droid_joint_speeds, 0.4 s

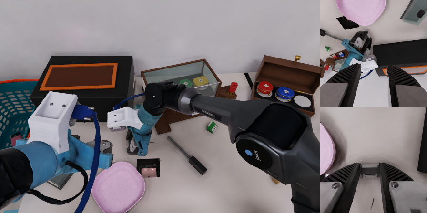R joints 39 123 -92 24 51 -66, 317 88 167, -2 41 -91, 100 8 1, 33. L joints -61 54 -53 30 66 -51, 209 150 365, 62 -17 -77, 26 97 0, 48. Camera -15 15 752, 63 -4 -77, -6 -100 0

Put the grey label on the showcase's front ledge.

[-0.09, -0.56, 0.34, -0.17, 0.05, 0.61, 1.00, 0.00, 0.00, 0.00, 0.00, 0.00, 0.00, 0.50]
